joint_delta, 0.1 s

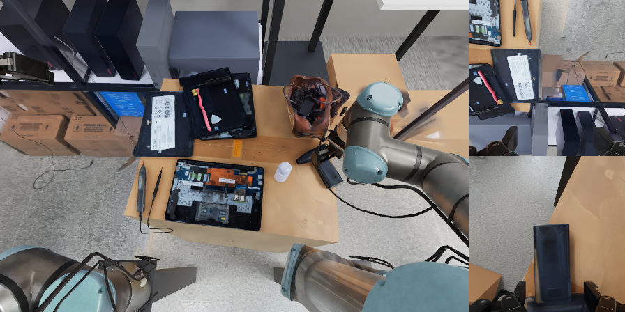R joints 72 -96 139 -133 -90 -39, 369 -290 63, 0 0 -100, -35 94 0, 70. L joints 73 -127 112 -103 -81 -16, 375 372 420, 48 2 -88, -1 100 2, 88. Camera 76 0 759, 40 0 -92, 0 -100 0

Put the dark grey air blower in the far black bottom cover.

R496504505492500475499
